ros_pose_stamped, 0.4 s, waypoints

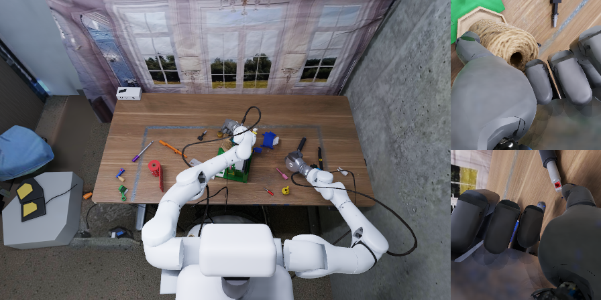R 566 -358 36, 76 -42 -50, -53 -84 -10, 30, tips -65 -141 233, -63 -180 234, -26 -135 139, -12 -144 129, 5 -151 122. L 647 7 94, -16 47 -87, 95 30 -1, 77, tips -79 125 218, -81 216 217, -32 147 125, -13 153 117, 9 153 118. Camera -107 31 1335, 48 0 -88, 1 -100 1
right_pose: {position: {x: 0.5659, y: -0.3577, z: 0.0364}, orientation: {x: 0.825, y: -0.265, z: 0.490, w: 0.096}}
right_gripper: {position: 0.0304}
right_thumb: {thumb_x: -0.0650, thumb_y: -0.1412, thumb_z: 0.2332}
right_index: {index_x: -0.0629, index_y: -0.1796, index_z: 0.2335}
right_middle: {middle_x: -0.0260, middle_y: -0.1349, middle_z: 0.1388}
right_ring: {ring_x: -0.0118, ring_y: -0.1436, ring_z: 0.1287}
right_little: {little_x: 0.0054, little_y: -0.1509, little_z: 0.1224}
left_pose: {position: {x: 0.6466, y: 0.0075, z: 0.0936}, orientation: {x: -0.571, y: -0.780, z: -0.145, w: 0.210}}
left_gripper: {position: 0.0767}
left_thumb: {thumb_x: -0.0785, thumb_y: 0.1254, thumb_z: 0.2179}
left_index: {index_x: -0.0806, index_y: 0.2163, index_z: 0.2171}
left_middle: {middle_x: -0.0316, middle_y: 0.1469, middle_z: 0.1248}
left_ring: {ring_x: -0.0130, ring_y: 0.1533, ring_z: 0.1169}
left_little: {little_x: 0.0087, little_y: 0.1527, little_z: 0.1184}

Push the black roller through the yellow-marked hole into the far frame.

right_pose: {position: {x: 0.5704, y: -0.3597, z: 0.0331}, orientation: {x: 0.830, y: -0.255, z: 0.489, w: 0.090}}
right_gripper: {position: 0.0298}
right_thumb: {thumb_x: -0.0651, thumb_y: -0.1411, thumb_z: 0.2332}
right_index: {index_x: -0.0630, index_y: -0.1798, index_z: 0.2336}
left_pose: {position: {x: 0.6466, y: 0.0075, z: 0.0937}, orientation: {x: -0.571, y: -0.780, z: -0.146, w: 0.209}}
left_gripper: {position: 0.0814}
left_thumb: {thumb_x: -0.0789, thumb_y: 0.1243, thumb_z: 0.2177}
